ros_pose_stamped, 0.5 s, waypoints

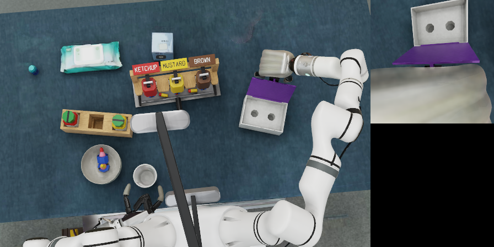R 446 -305 151, -31 -11 -94, 36 90 -23, 60, tips -21 87 129, -33 141 146, -32 81 87, -42 81 67, -56 83 54. L 149 152 88, 93 -14 -34, -15 -99 0, 87, tips -1 76 138, 9 156 145, 18 80 84, 35 78 77, 50 82 63. Camera 63 27 1569, 18 -2 -98, -11 -99 0
right_pose: {position: {x: 0.4459, y: -0.3047, z: 0.1509}, orientation: {x: -0.201, y: -0.965, z: 0.087, w: 0.144}}
right_gripper: {position: 0.0598}
right_thumb: {thumb_x: -0.0208, thumb_y: 0.0869, thumb_z: 0.1295}
right_index: {index_x: -0.0328, index_y: 0.1412, index_z: 0.1457}
right_middle: {middle_x: -0.0321, middle_y: 0.0805, middle_z: 0.0869}
right_ring: {ring_x: -0.0423, ring_y: 0.0814, ring_z: 0.0670}
right_little: {little_x: -0.0563, little_y: 0.0834, little_z: 0.0544}
left_pose: {position: {x: 0.1490, y: 0.1523, z: 0.0878}, orientation: {x: 0.816, y: -0.064, z: 0.572, w: 0.043}}
left_gripper: {position: 0.0872}
left_thumb: {thumb_x: -0.0013, thumb_y: 0.0760, thumb_z: 0.1375}
left_index: {index_x: 0.0095, index_y: 0.1557, index_z: 0.1448}
left_middle: {middle_x: 0.0181, middle_y: 0.0800, middle_z: 0.0841}
left_ring: {ring_x: 0.0352, ring_y: 0.0784, ring_z: 0.0770}
left_little: {little_x: 0.0501, little_y: 0.0822, little_z: 0.0633}

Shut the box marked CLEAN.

right_pose: {position: {x: 0.4456, y: -0.3039, z: 0.1499}, orientation: {x: -0.201, y: -0.964, z: 0.087, w: 0.148}}
right_gripper: {position: 0.0155}
right_thumb: {thumb_x: -0.0178, thumb_y: 0.0950, thumb_z: 0.1194}
right_index: {index_x: -0.0342, index_y: 0.1264, index_z: 0.1442}
left_pose: {position: {x: 0.1964, y: 0.1196, z: 0.1154}, orientation: {x: 0.865, y: -0.033, z: 0.500, w: 0.012}}
left_gripper: {position: 0.0441}
left_thumb: {thumb_x: -0.0025, thumb_y: 0.0888, thumb_z: 0.1271}
left_index: {index_x: 0.0124, index_y: 0.1348, index_z: 0.1466}
